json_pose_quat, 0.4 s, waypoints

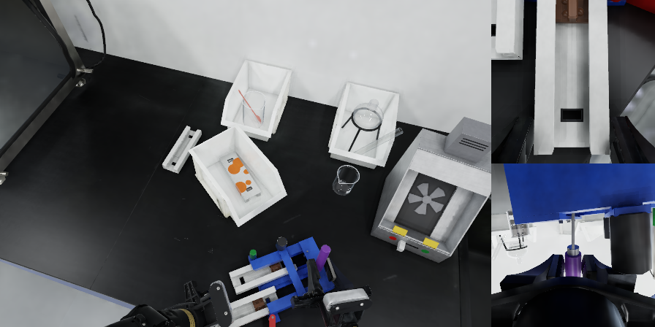R 399 -104 95, 87 46 -14, -45 89 10, 18. L 240 71 23, 28 -37 -88, -79 -61 0, 47. Camera 171 -8 790, 51 16 -84, 30 -95 1
{"right": {"position": [0.399, -0.104, 0.095], "rotation": [0.627, -0.143, 0.742, 0.192], "gripper": 0.018}, "left": {"position": [0.240, 0.071, 0.023], "rotation": [0.109, 0.870, -0.429, 0.216], "gripper": 0.047}}

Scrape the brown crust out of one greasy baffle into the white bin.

{"right": {"position": [0.403, -0.108, 0.108], "rotation": [0.641, -0.140, 0.729, 0.195], "gripper": 0.000}, "left": {"position": [0.221, 0.092, 0.020], "rotation": [0.105, 0.873, -0.426, 0.211], "gripper": 0.004}}
